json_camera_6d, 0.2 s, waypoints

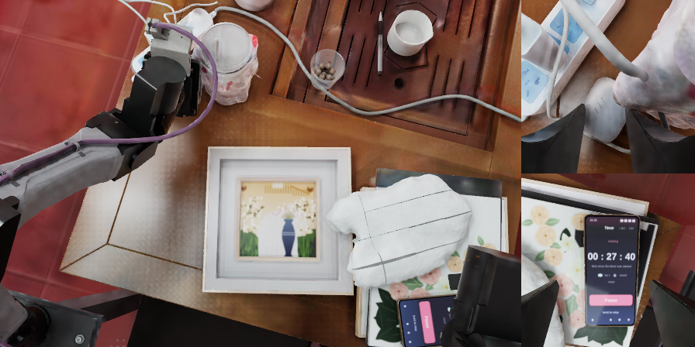R 310 203 642, 64 10 76, 10 97 -21, 86. L -141 -167 839, 16 -67 73, 98 20 -3, 38. Camera 833, 0 -19 -98
{"right": {"position": [0.310, 0.203, 0.642], "rotation": [0.765, -0.207, -0.610, 0.099, 0.973, -0.207], "gripper": 0.086}, "left": {"position": [-0.141, -0.167, 0.839], "rotation": [0.129, -0.714, -0.688, 0.978, 0.205, -0.029], "gripper": 0.038}}

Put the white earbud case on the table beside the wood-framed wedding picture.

{"right": {"position": [0.310, 0.203, 0.642], "rotation": [0.766, -0.207, -0.609, 0.099, 0.974, -0.206], "gripper": 0.087}, "left": {"position": [-0.141, -0.169, 0.835], "rotation": [0.138, -0.716, -0.684, 0.976, 0.218, -0.031], "gripper": 0.037}}
